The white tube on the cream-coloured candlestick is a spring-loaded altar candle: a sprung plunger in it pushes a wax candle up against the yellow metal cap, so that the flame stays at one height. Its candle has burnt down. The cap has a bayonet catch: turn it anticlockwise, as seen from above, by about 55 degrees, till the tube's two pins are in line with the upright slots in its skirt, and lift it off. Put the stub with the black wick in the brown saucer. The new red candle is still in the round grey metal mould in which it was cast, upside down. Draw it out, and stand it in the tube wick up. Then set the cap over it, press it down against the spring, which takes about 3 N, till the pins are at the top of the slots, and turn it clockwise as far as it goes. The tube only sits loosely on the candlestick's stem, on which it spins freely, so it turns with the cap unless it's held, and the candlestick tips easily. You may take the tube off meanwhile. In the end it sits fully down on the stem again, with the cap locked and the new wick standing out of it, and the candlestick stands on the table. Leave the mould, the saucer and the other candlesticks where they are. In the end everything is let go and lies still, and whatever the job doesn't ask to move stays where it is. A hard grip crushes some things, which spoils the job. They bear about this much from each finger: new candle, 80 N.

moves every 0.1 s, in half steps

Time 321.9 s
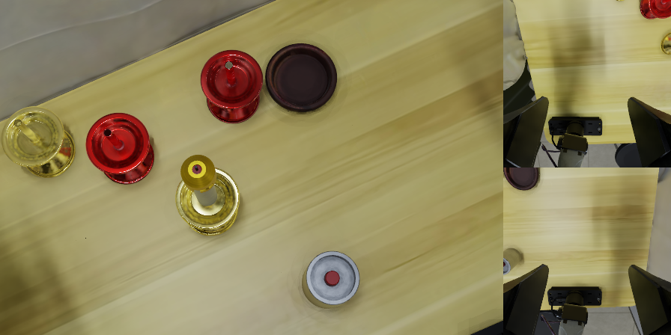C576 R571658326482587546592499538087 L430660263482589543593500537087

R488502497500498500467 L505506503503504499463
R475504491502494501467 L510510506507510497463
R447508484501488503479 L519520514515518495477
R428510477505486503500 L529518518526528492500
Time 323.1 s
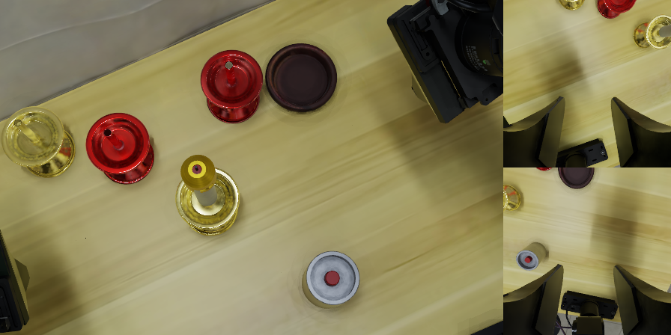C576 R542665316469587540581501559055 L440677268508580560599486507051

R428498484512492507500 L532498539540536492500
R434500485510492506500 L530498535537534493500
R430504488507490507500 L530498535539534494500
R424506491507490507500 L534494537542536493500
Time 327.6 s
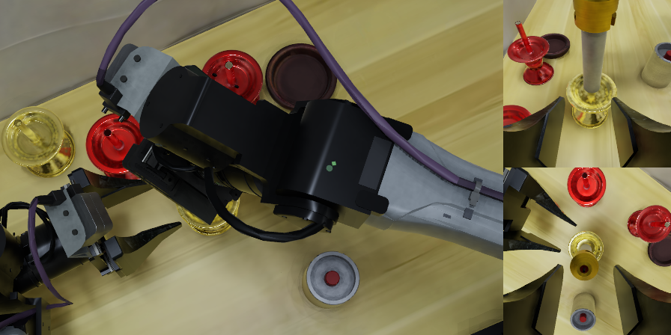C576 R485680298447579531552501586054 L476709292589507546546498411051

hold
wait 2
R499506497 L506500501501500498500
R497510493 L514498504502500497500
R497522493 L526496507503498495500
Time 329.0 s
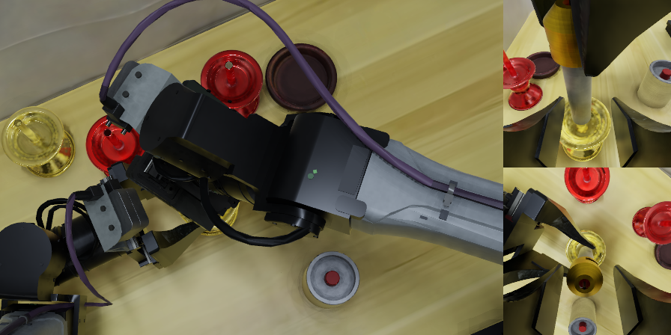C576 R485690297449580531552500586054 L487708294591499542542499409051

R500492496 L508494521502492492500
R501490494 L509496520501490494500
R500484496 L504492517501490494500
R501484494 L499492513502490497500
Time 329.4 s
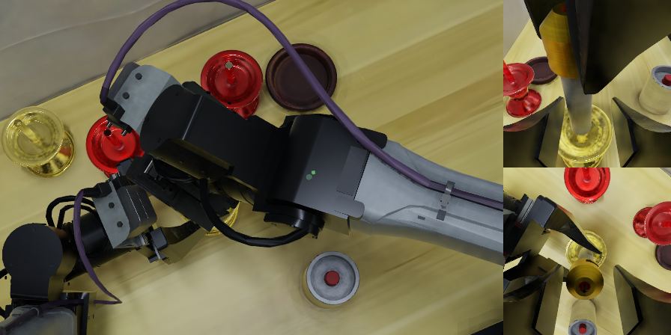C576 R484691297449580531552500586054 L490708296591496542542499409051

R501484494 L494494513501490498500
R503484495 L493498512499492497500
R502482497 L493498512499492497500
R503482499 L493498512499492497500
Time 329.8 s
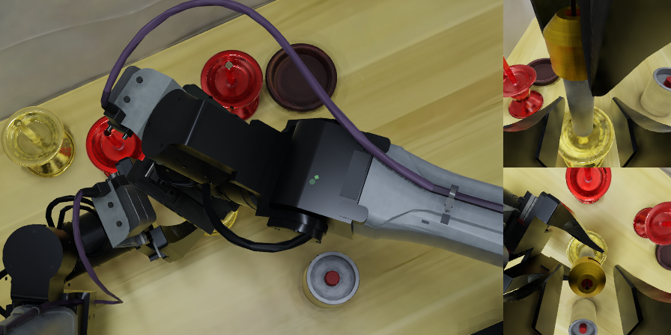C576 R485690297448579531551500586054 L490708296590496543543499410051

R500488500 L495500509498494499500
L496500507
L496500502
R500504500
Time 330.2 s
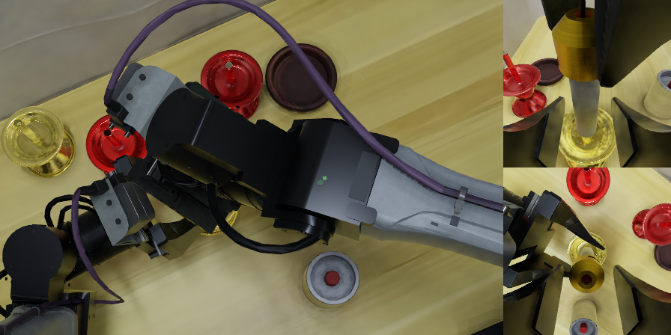C576 R485688297446578532552501586054 L489707297589495545545499411051

hold
hold
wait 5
R500504500498500499470 L500502500500500500463
R499504497498500499470 L500502500500500500463
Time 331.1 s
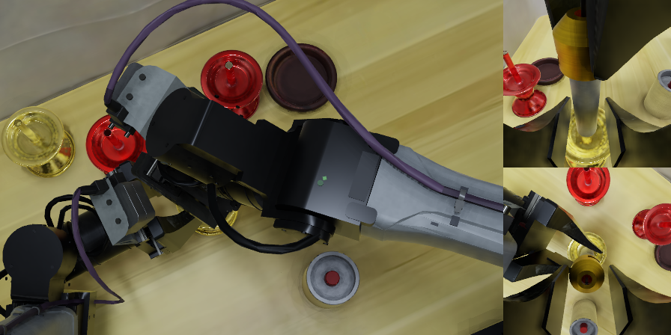C576 R485688297446578532552501586039 L489708297589495545545499411030

R499504497498500499481 L500500500500500500477
R499502497499500497490 L500500500500500500490
R501506498499500497490 L500500500500500500490
R501506498499500497490 L500500500500500500490
R500508500499494497490
R499510497499486497490
R499508497499472497490
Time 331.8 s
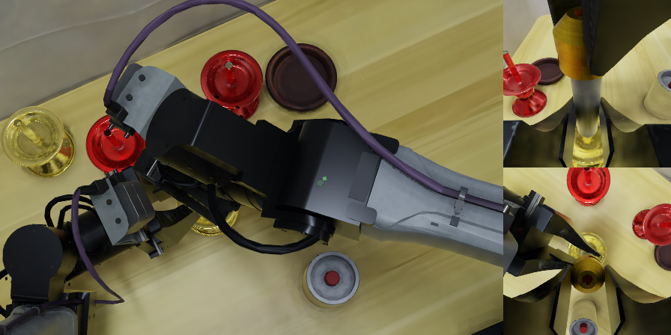C576 R484688297446578531550500586035 L489708297589495545545499411024

R499508497498458499490
R498508492498446499490
R498510492498440499490
R499510490498436499490
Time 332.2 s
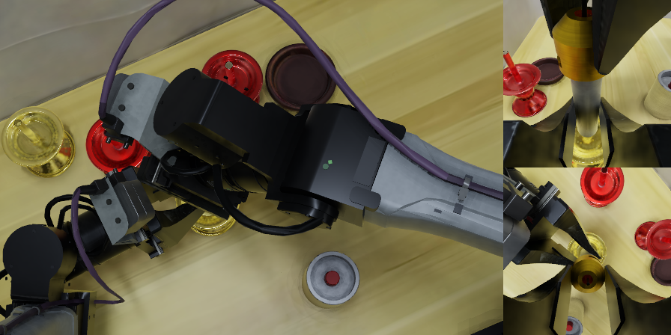C576 R484688296441578519531501595035 L489708297589495545545499411024

R499510490498436499490
R499510490498436499490
R499510490499434497490
R501508491498434496490
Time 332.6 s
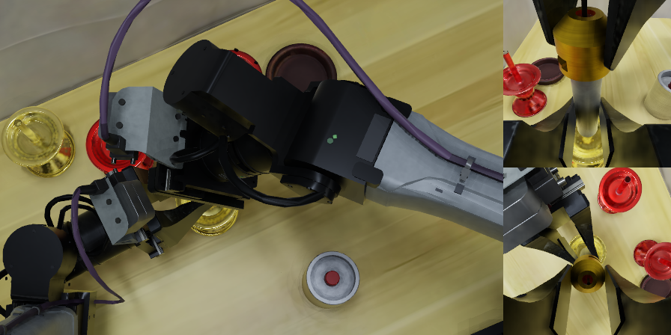C576 R484688295437578502504500600035 L489708297589495545545499411024

R501508491498434496490
R502508492498434496490
R502508492497434498490
R502508492498436499490
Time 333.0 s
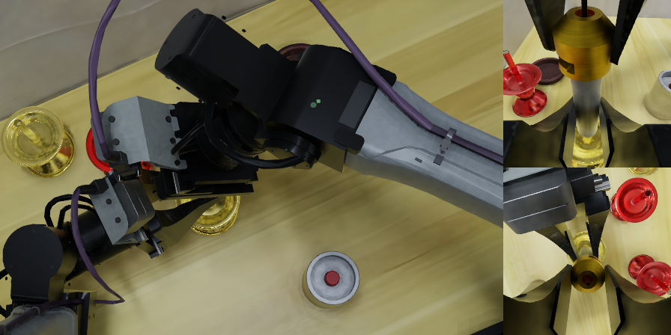C576 R484688295441579485476501597035 L489708297589495546546499411024

R502508492497438501490
R502508492497450501490
R501508494494462501490
R503502495494476501490
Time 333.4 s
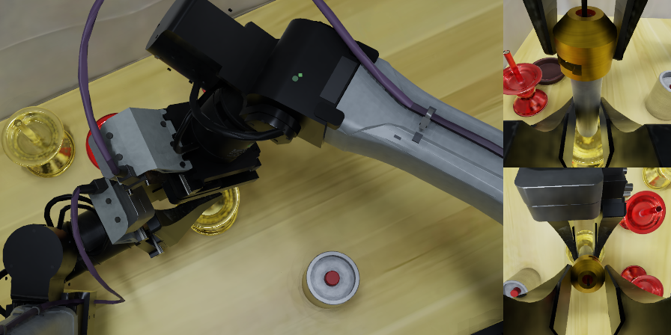C576 R484688294445579473457500590035 L489708297589495546546498411024

R502494497494484501490
R502482497493490500490
R502474497493492500490
R502478497493494500490
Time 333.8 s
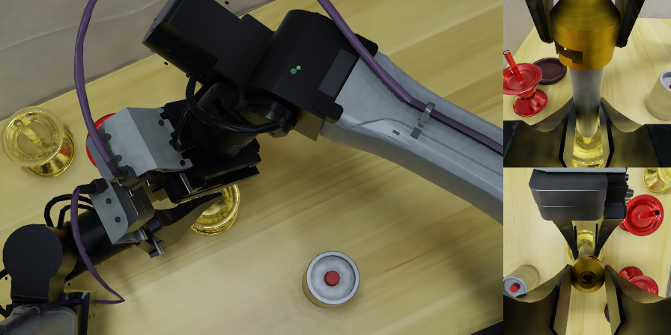C576 R484686294446579472454500589035 L489708298589495546546498411024

R502480497493494500490
R502484497491494499490
R502484497491494499490
R502486497491494499490
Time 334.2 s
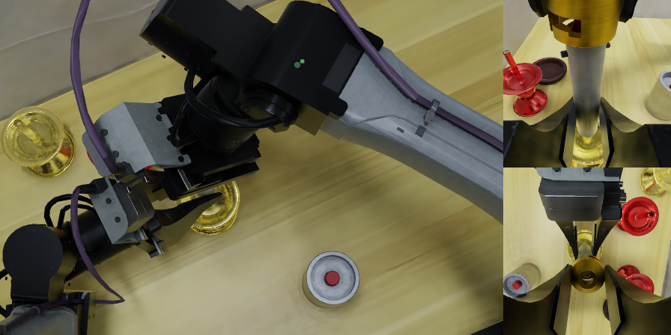C576 R483682294445579472454499589035 L489708298589495546546498411024

R502486497491494499490
R506488494490496496490
R509492494489496495490
R511498493489496495490
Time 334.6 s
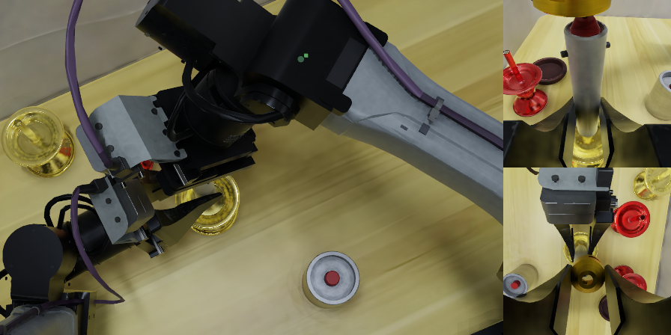C576 R482679295444578473453497588035 L489708297589495546546498411024

R511504493490496494490
R511508493490496494490
R509508494489496495490
R509508494489496495490
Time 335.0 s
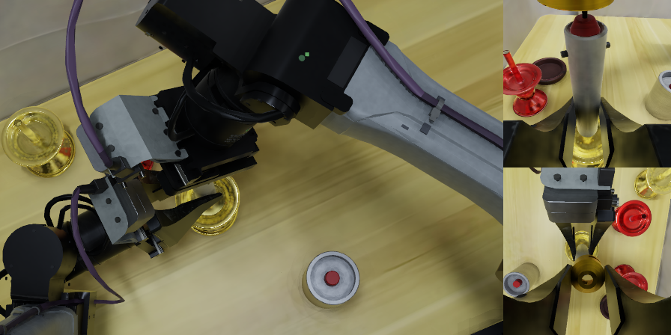C576 R483679295445579473453498588035 L489708297589495546546498411024

R507508493490496496490
R506506494490496496490
R504502493494496499490
R501500494
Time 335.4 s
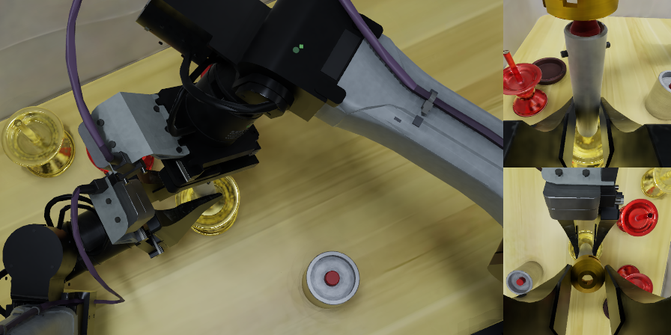C576 R483680294447579469452502588035 L489708297589495546546498411024

R500500496
R499500497
hold
hold
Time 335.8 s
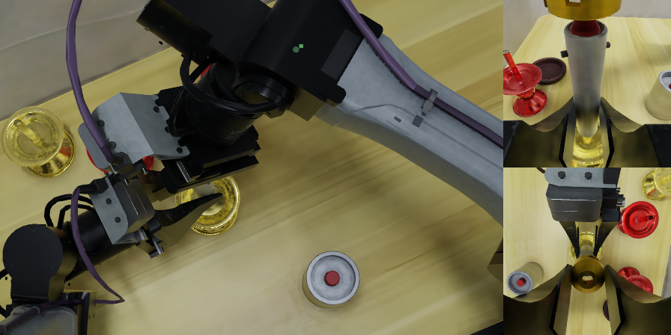C576 R483679294446578468452502588035 L489708297589495546546498411024

hold
R503496502
R506490501
R515480507500506500490
R523472512500510500490
R543476522500518500490
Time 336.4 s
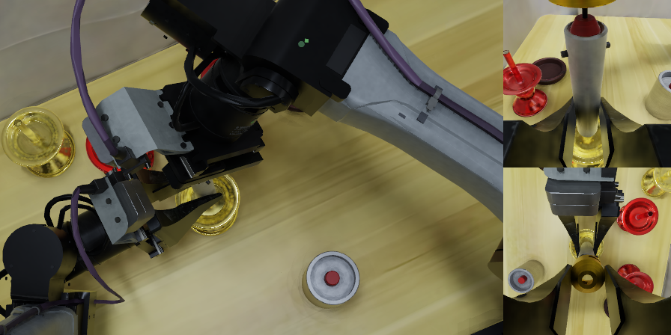C576 R485679295446579469453503588035 L489708297589495546546498411024

R560474528502524501490
R577490528502530501490
R584502535505534503490
R575510539506534501490 L493502503
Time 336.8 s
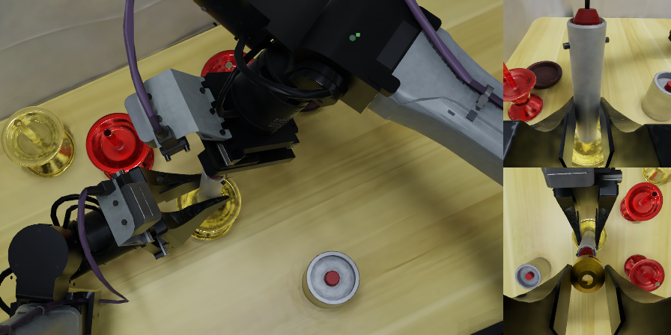C576 R493679297441575470461505592035 L491707297590495543543500410024

R577530547509536496490 L487504506
R576552552508538491490 L484508507496494500490
R582570553509542489490 L484508507496494500490
R575574553510542487490 L484506507496492500490
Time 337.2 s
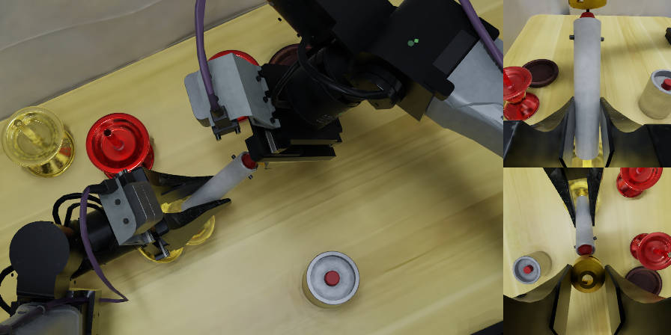C576 R503686301437575478474507596035 L491708296591497542541497409024

R568572549512540491490 L485500509501492498490
R565566547512538491490 L488494509506492499490
R573594550509542485490 L488492509506492499490
R580620554506546475490 L488492509506492499490
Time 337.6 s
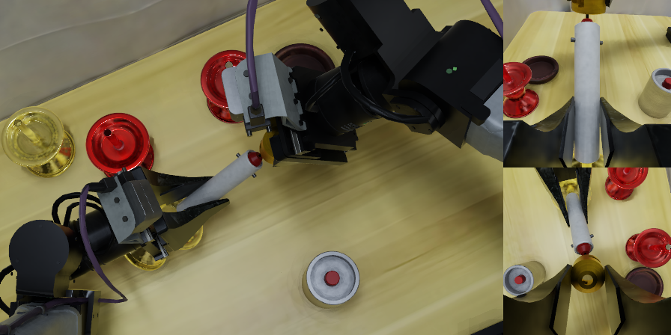C576 R504688303426565484480501598035 L491709296590497543543496410024

R579618551503542464490 L489492507506494499490
R579616547499538455490 L490492505507496500490
R583614541498536447490 L491492504507498500490
R585616538498536447490 L493492500509498501490
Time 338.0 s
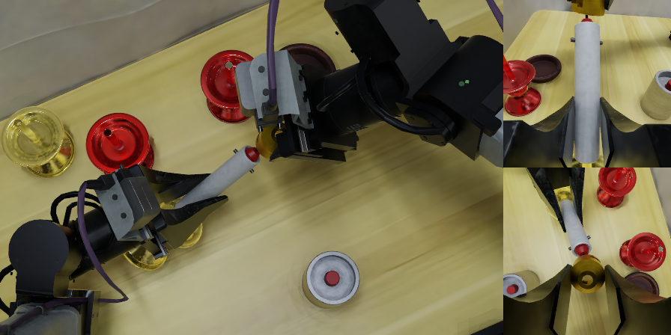C576 R504688304421560487483499599035 L490709297589497545544495411024

R586616536498534447490 L493492500509500501490
R586614536496534446490 L493492500509500501490
R588614533497534444490 L494492499509500501490
R588614533495534443490 L496492500509500501490
R588614533495534443490 L496492500509500501490
R588614533495534443490 L495492497509502501490
R588614533497534444490 L495492497509502501490
R588614533497534444490 L497492498509502501490
R588614533495534443490 L496492500509500501490
R500500500500500500490 L496492500509500501490
L494492499509500501490
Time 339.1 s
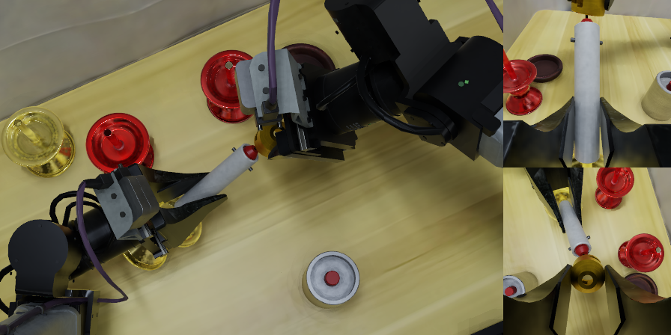C576 R503688304421559487483499599035 L490709297589497545545495411024

R503504502 L495492497509502501490
R507510507501504494490 L498492499509500501490
R508512510501506494490 L502492501506500501490
R510512511502506492490 L503494502
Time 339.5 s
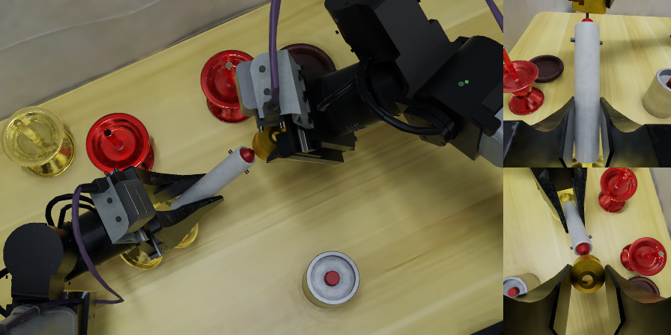C576 R503688303420558485482499598035 L489709297589496545545497411024

R510512511502506492490 L503494502
R510512511502506492490 L503494502
R508508510501506494490 L503494502
R507502511503506495490 L502494501
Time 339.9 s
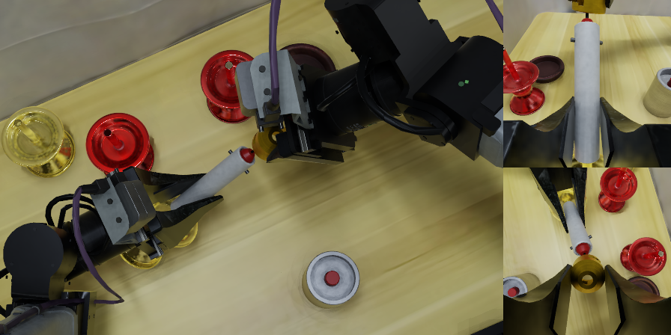C576 R503688304420558486482499598035 L489709297589496545545498411024

R507494511503506495490 L502494501
R508486510503504495490 L502494501
R509478508 L503494499
R507472504 L503496499
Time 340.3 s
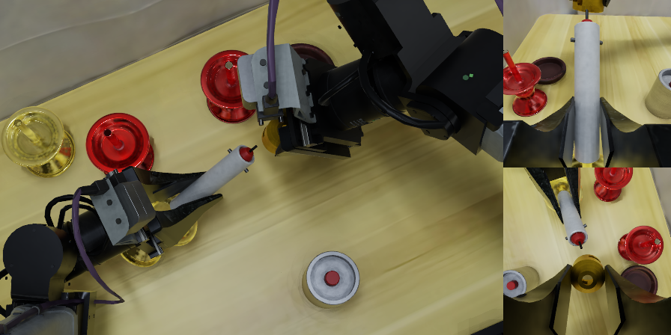C576 R506688305424564489486500599035 L489708297589496545545500411024

R508460502500500504490
R510450504500500507490
R523454509500502507490
R531458510501504506490
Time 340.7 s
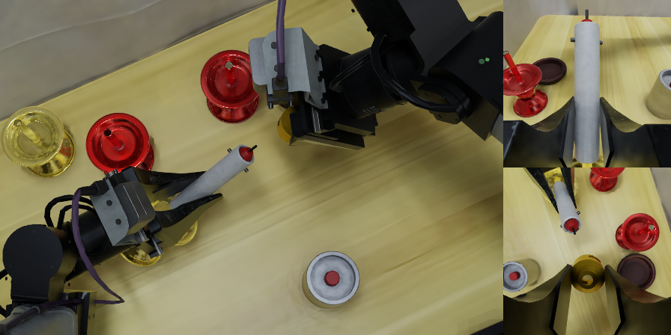C576 R510686308426566492490502599035 L489708297589495545545500411024

R540474511502512501490
R546482509504520498490
R549492509503528495490
R554506507501536491490
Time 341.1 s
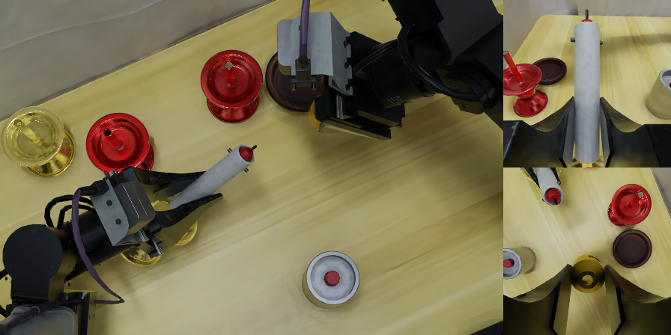C576 R518687312430572501502501600035 L489708297589496545545500411024

R556526509497540489490
R552536511498542487490
R538548511500536493490
R522552514506530499490
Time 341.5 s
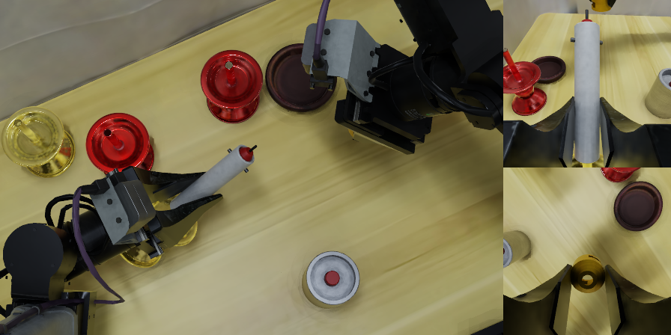C576 R529698312443581509521504598035 L489708297589496545545499411024

R506538518509520508490
R492536521512514512490
R483536525516510517490
R479546522515508518490
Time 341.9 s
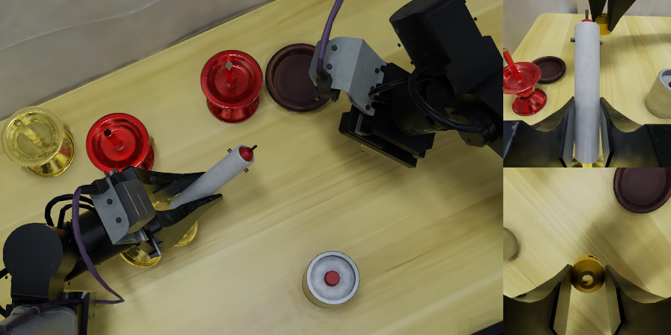C576 R533710312448585512529504596035 L489708297589496545545499411024

R480554521513508517490
R477556526515508518490
R473552528515506518490
R472548527513504517490
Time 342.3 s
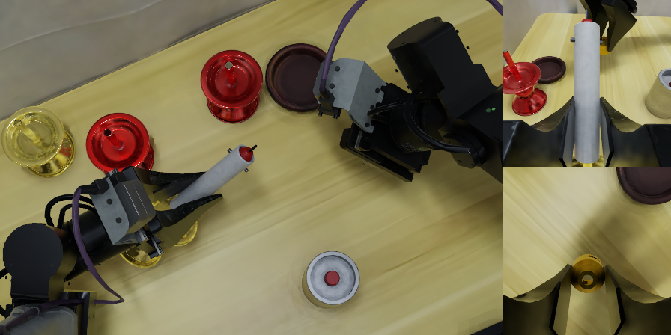C576 R535723312449585515532503595035 L489708297589496545545499411024

R472536527513504517490
R470526526513502517490
R470512522512502519490
R471508520510502518490
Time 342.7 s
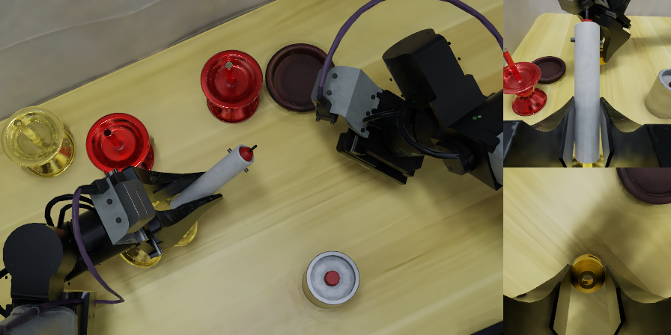C576 R535730313449585517533501594035 L489708297589496545545499411024

R472506515510500518490
R473508514508500517490
R475506510507500516490
R475504510507500516490
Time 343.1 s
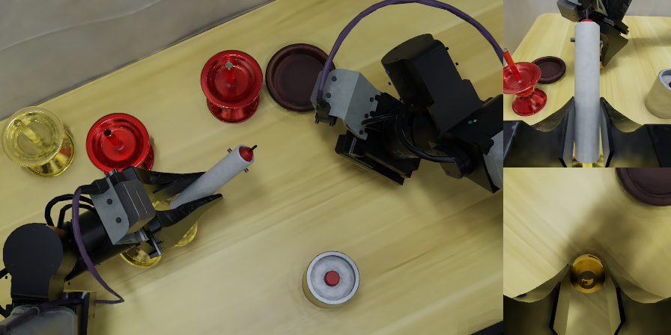C576 R535733314449584518534501594035 L489708297589496545545499411024

R475504510507500516490
R476504509505500515490
R476502509505500515490
R481504505503500514490
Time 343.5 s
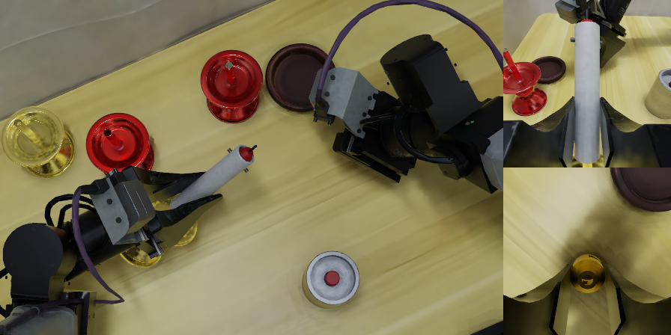C576 R534734315447583520534499594035 L489708297589496545545499411024

R483504501503500511490
R485504498501498510490
R486504496501498510490
R486504496501498510490
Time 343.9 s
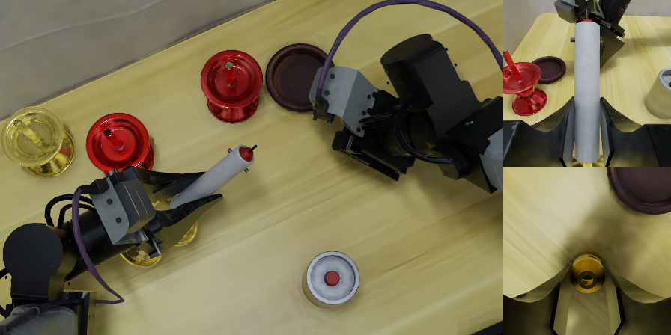C576 R533734316447582521534498594035 L489708297589496545545499411024

R486504496499498509490
R488504493499498509490
R491504492497498505490
R495504490
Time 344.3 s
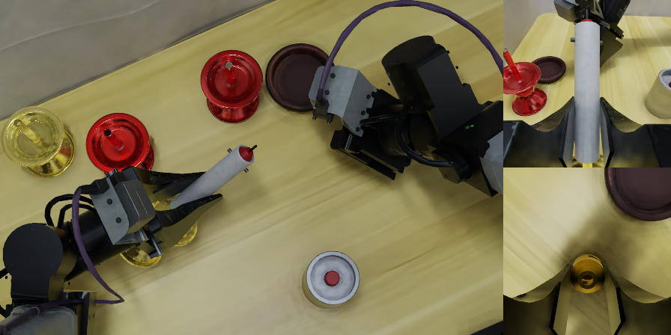C576 R532734316444580522534498594035 L489708297589496545545499411024

R497504489
R499504490
R499504490
R501504491
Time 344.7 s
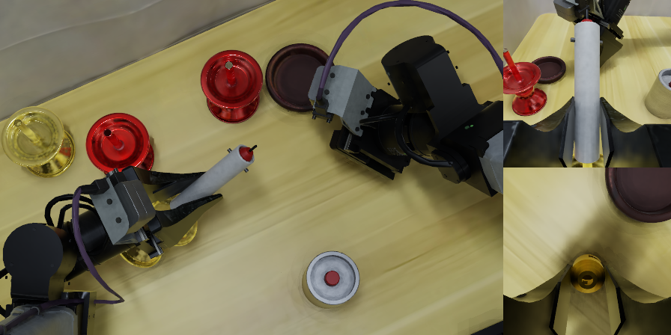C576 R532734316443579522534499594035 L489708297589496545545499411024

R502504492
R504504493
R504504493
R503504495
R503504495
R503504495
R502502497
hold
R502502497
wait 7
R503502499500502500531
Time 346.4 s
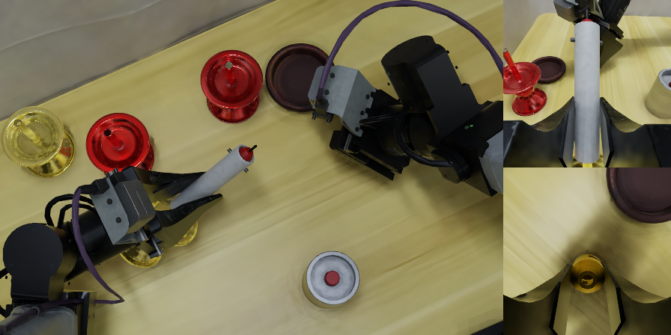C576 R532734316443580521534500594038 L489708297589496545545499411024

R503502499500500500531
R498496503502500501524
R496492514506502501500
R494490517508502502500
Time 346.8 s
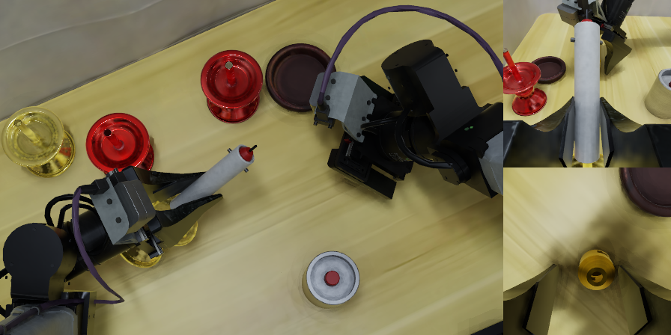C576 R532735314444581517533503594065 L489708297589496545545499411024

R496490518508502502500
R496490518509502501500
R494490517509502501500
R494490517509502501500
R496486518509502501500
R496482518509502501500
R496462518509502501500
R496442518508502502500
R493410519506506506500
R487378525507510511500
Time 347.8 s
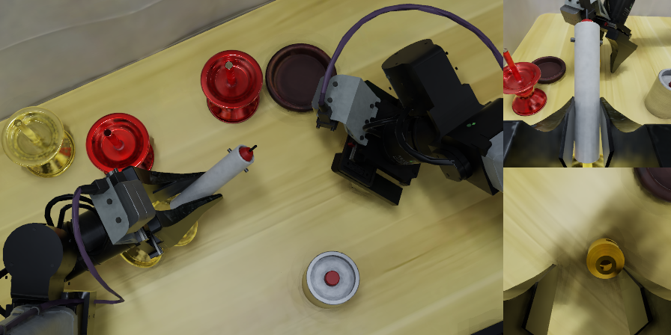C576 R535733311447584512534508594065 L489708297589496545545499411024

R471344532509518524500
R468364537513514524500
R468362529508518529500
R469356523502524532500
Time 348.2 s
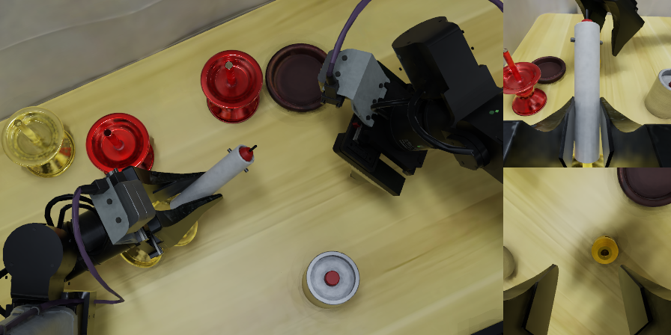C576 R533720311444582514541513590065 L489708297589496545545499411024

R464330525498530538500
R465350530507524535500
R459356521507524535500
R454364509501524533500
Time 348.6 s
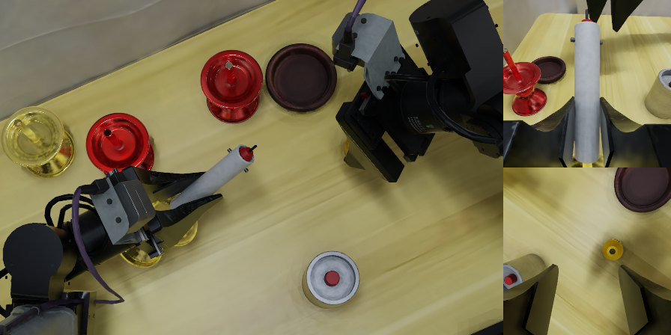C576 R530706311439578516552524582065 L489708297589496545545499411024

R433360501502524534500
R412356498507522537500
R405370491511520535500
R415384497512522531500
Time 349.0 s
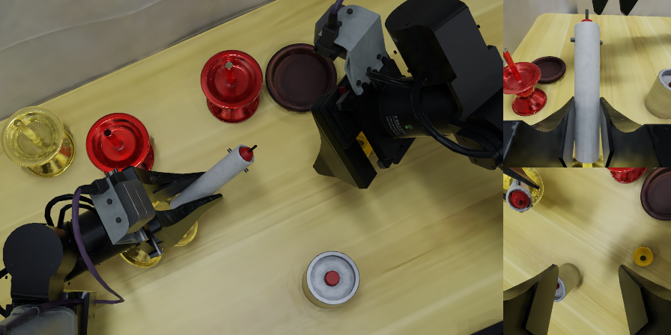C576 R521696306434574514556535575065 L489708297589496545545499411024

R429394513515522528500
R433404525520520529500
R434416530523518528500
R435422533524514526500
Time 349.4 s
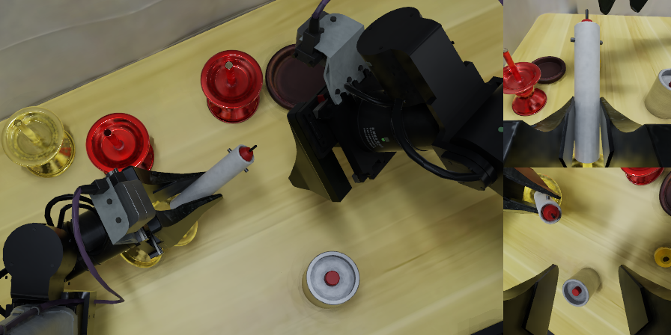C576 R515693302434574515560539570065 L489708297589496545545499411024

R435428540526512526500
R441432546528510527500
R443432547530508528500
R445430548530506528500
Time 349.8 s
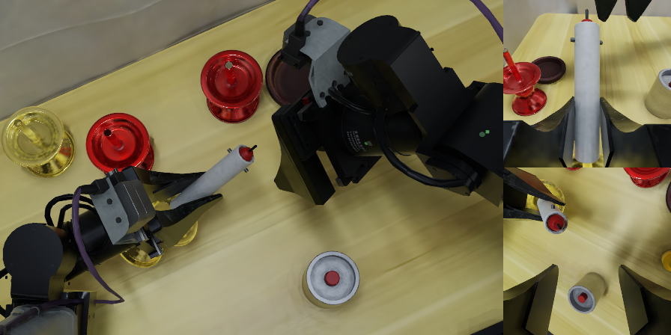C576 R512695301435574516562540568065 L489708297589496545545499411024

R448434543530504528500
R449438541529504525500
R449438541529504525500
R453440539528504524500
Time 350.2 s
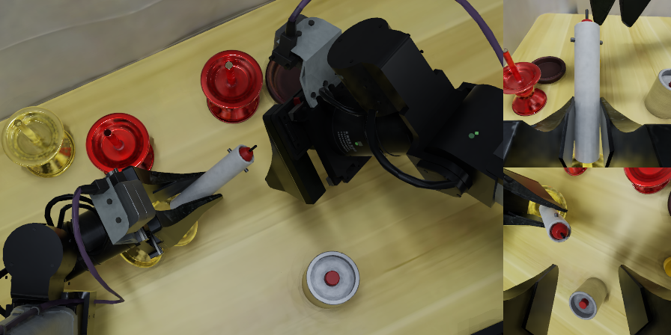C576 R510695302434573517562540568065 L489708297589496545545499411024

R459438540528504524500
R461434540528504524500
R463434538528504524500
R463434538528504524500
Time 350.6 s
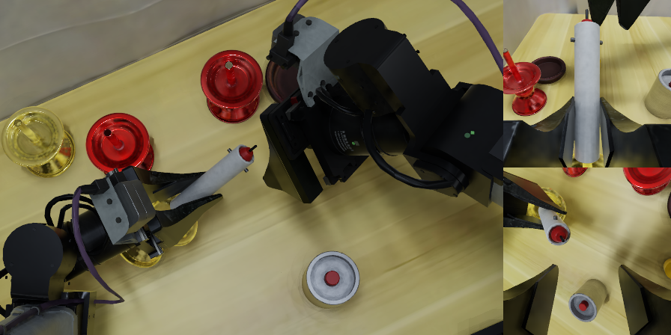C576 R509695302434573518562539568065 L489708297589496545545499411024

R463434538526504526500
R465436535523502524500
R471442529520502521500
R475448522517502518500
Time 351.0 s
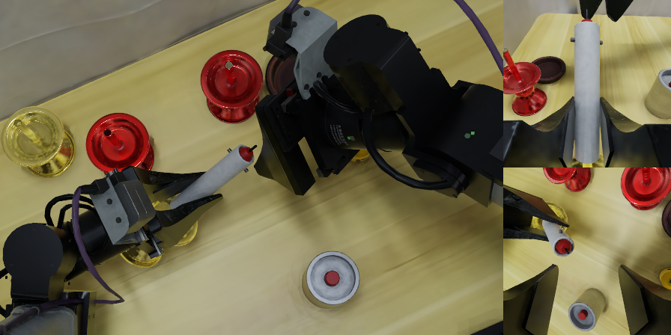C576 R507692305431569523561538570065 L489708297589496545545499411024

R481458516514500516500
R488470509510500511500
R495480504506500506500
R499490502
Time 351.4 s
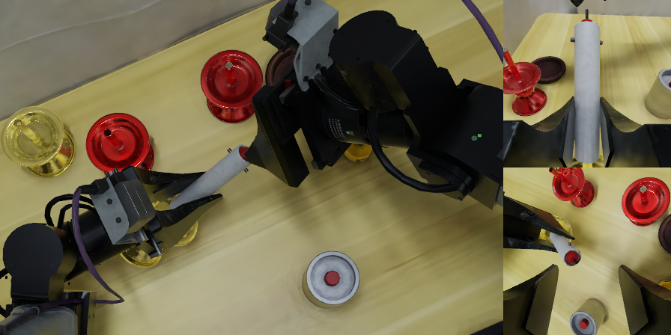C576 R504688307427563527559538571065 L489708297589496545545499411024

hold
R501502498
R502504497
R502504497
R501504498
R503504499
R503504499
R503504499
R503504499
R503504499
R498508496498500499495 L500500500500500500505
R494512494498500499495
